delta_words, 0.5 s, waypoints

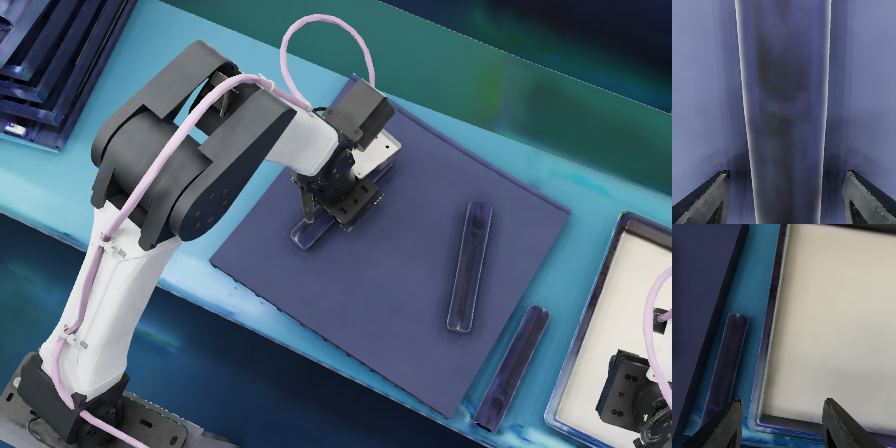R 322 755 98, 14 86 49, 96 1 -30, 41. L 8 908 359, 14 98 14, 71 0 -70, 57. Camera 959, 0 94 33, 100 0 0

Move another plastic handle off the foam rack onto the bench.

R left 2 down 2 near 2 tipaway 0 L near 1 tipaway 0 close 36
